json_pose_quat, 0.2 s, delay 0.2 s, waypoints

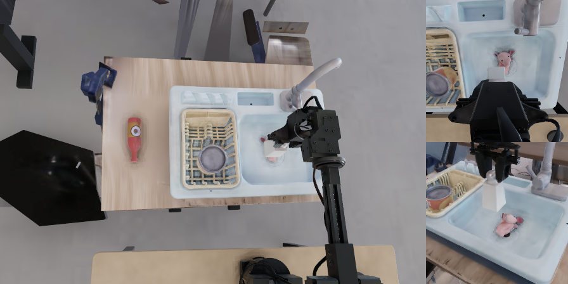R 296 -13 141, 1 -1 -100, 0 -100 1, 25. Camera 141 255 759, 23 -17 -96, -1 -98 18
{"arm": {"position": [0.296, -0.013, 0.141], "rotation": [0.004, 1.000, 0.000, 0.005], "gripper": 0.025}}

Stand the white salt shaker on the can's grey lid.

{"arm": {"position": [0.285, 0.049, 0.156], "rotation": [0.006, 1.000, 0.016, 0.003], "gripper": 0.018}}
